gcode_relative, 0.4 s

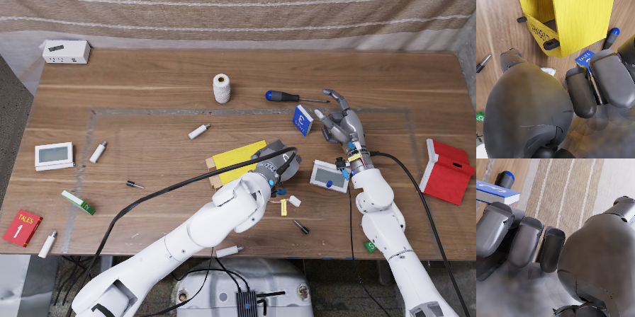R 662 -198 193, 47 85 24, -82 33 46, 95, tips -46 -113 235, -52 -223 235, -14 -149 134, 6 -152 126, 27 -156 120. L 470 -80 167, 22 14 -96, 86 -49 13, 84, tips -53 122 235, -58 219 233, -9 137 132, 10 139 129, 36 142 125. Camera 108 25 1037, 43 -1 -90, -1 -100 0

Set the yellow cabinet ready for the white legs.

T2 G91 G1 X-10.3 Y3.2 Z-8.7 A13.3 B-7.6 C-7.0 S83.4
